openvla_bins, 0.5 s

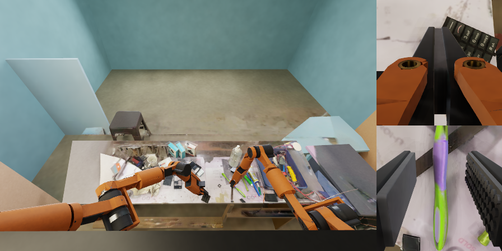R 272 343 959, -3 69 72, 76 -46 47, 33. L 99 388 933, 52 62 59, -3 70 -71, 0. Base. Camera 956, 0 -71 -71

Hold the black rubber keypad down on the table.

129 133 132 125 129 126 118 128 129 129 128 128 128 0 128 128 128
